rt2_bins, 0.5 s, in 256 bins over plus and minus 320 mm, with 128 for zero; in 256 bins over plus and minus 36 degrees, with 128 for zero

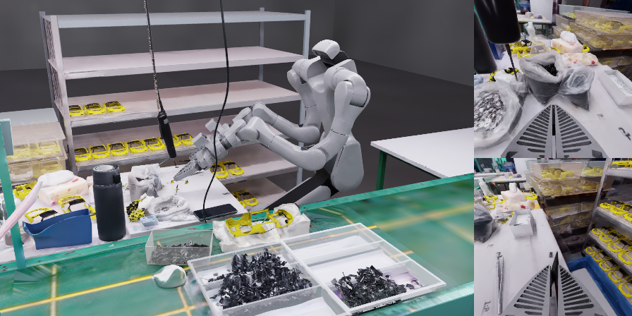R 489 -376 47, 79 -19 -58, -24 -97 0, 11. L 637 -69 80, 79 -18 -58, -18 -98 6, 1. Camera 1021 1680 814, -33 -88 -34, -94 35 0

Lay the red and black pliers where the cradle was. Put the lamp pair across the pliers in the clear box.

0 133 155 133 128 128 169 246 103 176 137 135 118 77 255
